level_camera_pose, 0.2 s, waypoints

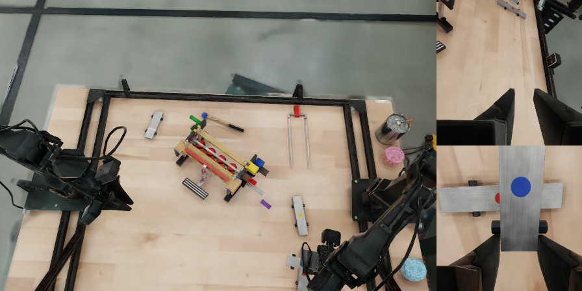R 302 998 87, -4 100 2, 23 -1 97, 28. L -208 824 218, 74 58 -34, -5 -46 -89, 15. Camera 1070, 2 91 42, 100 -2 0
R575749272496600502523499597028 L448706304574558466495454411015

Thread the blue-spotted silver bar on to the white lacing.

R571749285499600504518497598000 L448707305573559466495455411014
